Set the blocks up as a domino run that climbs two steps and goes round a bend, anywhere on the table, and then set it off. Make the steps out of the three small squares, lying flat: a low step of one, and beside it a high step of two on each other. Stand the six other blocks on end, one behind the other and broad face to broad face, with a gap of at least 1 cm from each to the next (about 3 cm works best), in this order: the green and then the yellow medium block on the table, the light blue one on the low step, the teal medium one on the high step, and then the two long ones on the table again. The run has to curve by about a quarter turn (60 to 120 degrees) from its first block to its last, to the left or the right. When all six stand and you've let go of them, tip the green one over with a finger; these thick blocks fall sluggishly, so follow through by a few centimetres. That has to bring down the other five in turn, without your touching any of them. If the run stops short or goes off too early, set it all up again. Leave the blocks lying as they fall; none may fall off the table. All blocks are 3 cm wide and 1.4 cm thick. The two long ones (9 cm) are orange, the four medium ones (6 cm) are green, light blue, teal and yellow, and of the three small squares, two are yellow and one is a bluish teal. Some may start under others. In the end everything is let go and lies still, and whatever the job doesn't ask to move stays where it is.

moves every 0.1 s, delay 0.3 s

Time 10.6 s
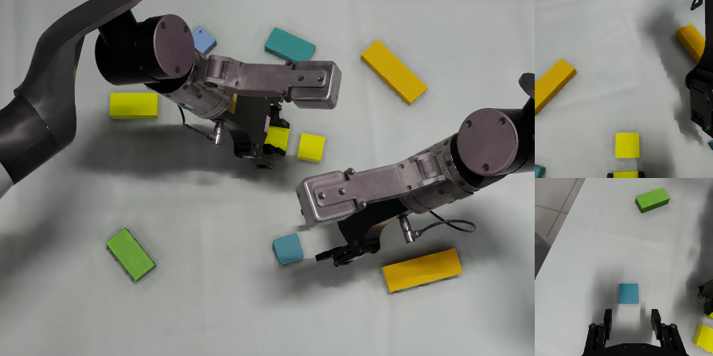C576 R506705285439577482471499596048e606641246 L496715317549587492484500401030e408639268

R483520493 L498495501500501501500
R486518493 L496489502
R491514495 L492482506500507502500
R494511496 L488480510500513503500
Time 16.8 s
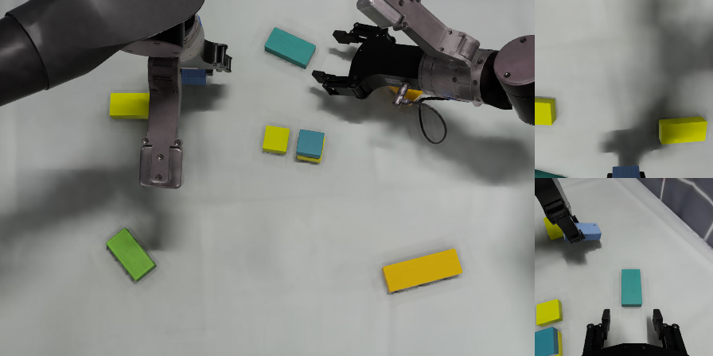C576 R511708342427558536545501589053e594653248 L471706337500599515400500499029e412617279

L513495490483472492490e513493506
L508494494484472492490
L511495492484472489490
L513495490485473486490
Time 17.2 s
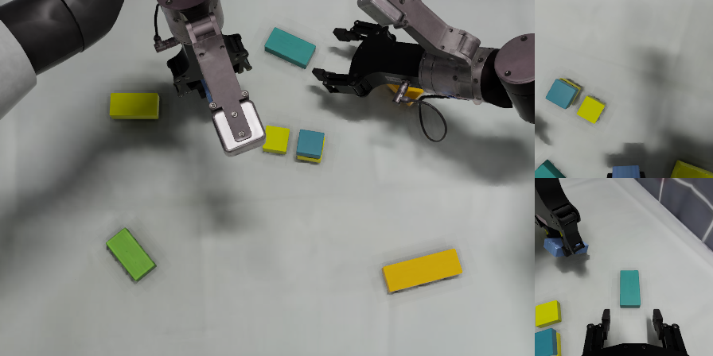C576 R511708342427558537545500589053e594652248 L477705330506599489410501457029e420618282

L512495489486474483490e480504492
L511495489487474482490e474504489
L507496490488476482490
L511496488489476479490
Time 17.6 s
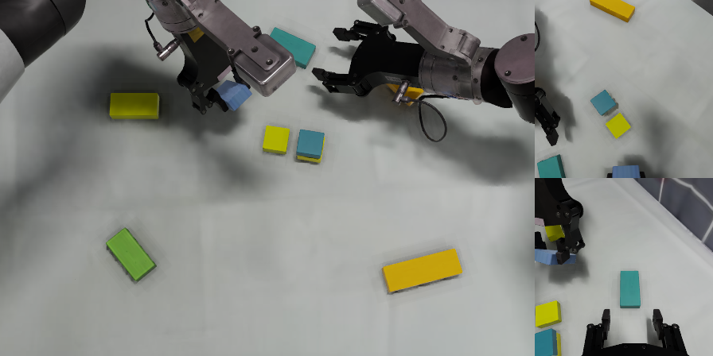C576 R511707342427558537545500589053e594652248 L483702326532591473434501425029e418621281

L511497488492476478490
L511496487494477478490
L510498487495482482490
L509500488497486485490
